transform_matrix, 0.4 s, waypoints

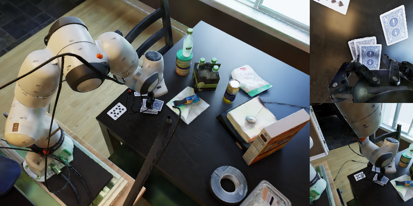R 470 -178 26, 0 2 -100, 95 32 1, 70. Camera -122 -636 1171, 44 33 -84, 60 -80 0
matrix: -0.318 0.948 0.003 0.470 0.948 0.317 0.020 -0.178 0.018 0.009 -1.000 0.026; gripper: 0.070

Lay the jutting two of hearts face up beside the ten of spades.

matrix: -0.324 0.946 0.001 0.471 0.946 0.324 0.001 -0.181 0.000 0.002 -1.000 0.018
